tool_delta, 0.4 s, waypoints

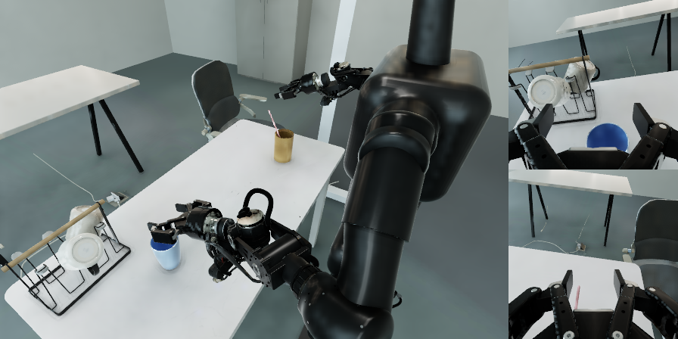R 104 442 1083, -80 44 41, 41 -8 91, 56. L -226 512 470, -85 30 44, 50 18 85, 88. Camera 736, 0 61 79, 100 0 0

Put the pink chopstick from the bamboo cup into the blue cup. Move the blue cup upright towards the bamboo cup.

R450479488508486516496 L429516472494487482500
